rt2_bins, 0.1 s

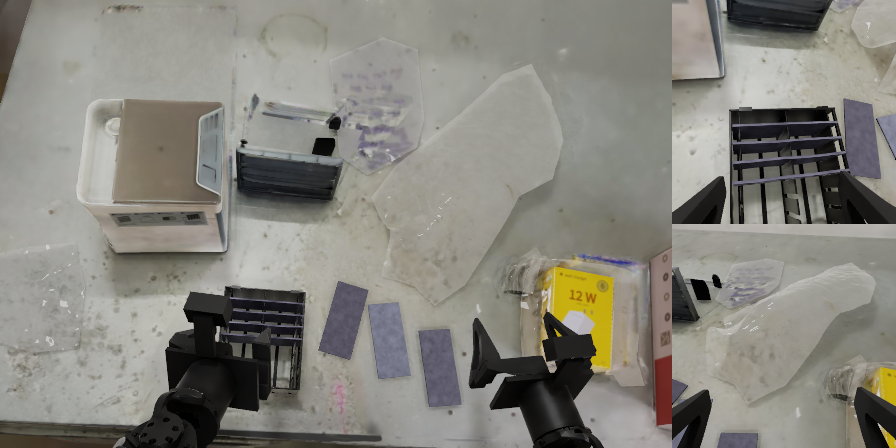R 447 -250 150, 94 -2 -35, -2 -100 0, 90. L 477 83 109, 67 -36 -65, -27 -93 23, 67. Camera 314 79 840, 37 -17 -91, -12 -98 13

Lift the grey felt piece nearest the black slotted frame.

0 128 128 128 128 128 128 2 129 117 126 131 130 125 74
